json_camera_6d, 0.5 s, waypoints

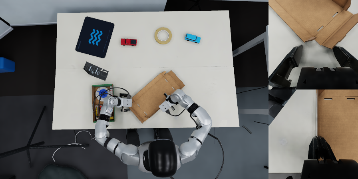R 189 101 1188, -34 39 86, -66 -75 8, 3. L -32 88 1204, 63 10 77, -5 99 -9, 80. Camera 1222, 0 -11 -99
{"right": {"position": [0.189, 0.101, 1.188], "rotation": [-0.675, 0.534, -0.508, -0.656, -0.750, 0.083], "gripper": 0.003}, "left": {"position": [-0.032, 0.088, 1.204], "rotation": [0.771, -0.014, -0.636, -0.054, 0.995, -0.086], "gripper": 0.080}}

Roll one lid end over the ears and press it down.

{"right": {"position": [0.188, 0.101, 1.188], "rotation": [-0.677, 0.532, -0.509, -0.653, -0.753, 0.081], "gripper": 0.000}, "left": {"position": [-0.009, 0.096, 1.195], "rotation": [0.830, -0.058, -0.555, -0.021, 0.991, -0.135], "gripper": 0.080}}
